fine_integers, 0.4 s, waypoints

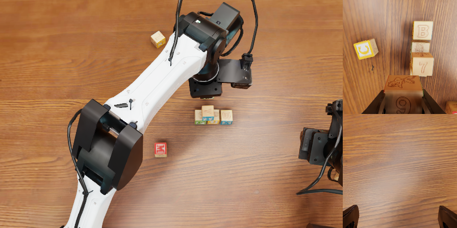R 236 -278 139, 55 -1 -84, -10 -99 -5, 72. L 359 -38 135, 3 -15 -99, -100 -2 -3, 30. Camera 12 33 907, 35 2 -94, -1 -100 -2
23575,-27769,13945,-29908,1716,-8881,7158,35886,-3786,13510,21739,-21402,1913,2990

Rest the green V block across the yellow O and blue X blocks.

23910,-28737,15462,-30338,2320,-9387,7173,35484,-4205,12241,21412,-21209,1601,1648
